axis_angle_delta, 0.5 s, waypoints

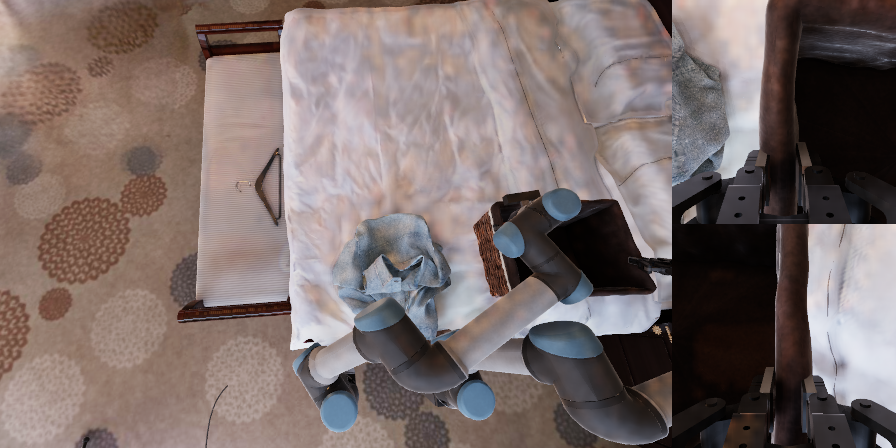R 382 -750 362, 41 9 -91, 5 -100 -8, 14. L 508 -354 359, 4 -9 -100, 6 -99 9, 14. Camera 289 208 1286, 29 -2 -96, -7 -100 0

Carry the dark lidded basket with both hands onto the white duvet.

right position: -1.4 -11.4 -7.6; rotation: -0.38 -0.93 -0.01 1.0; gripper: 0.0
left position: -1.5 -11.8 -8.1; rotation: -0.66 -0.54 -0.52 1.1; gripper: 0.0
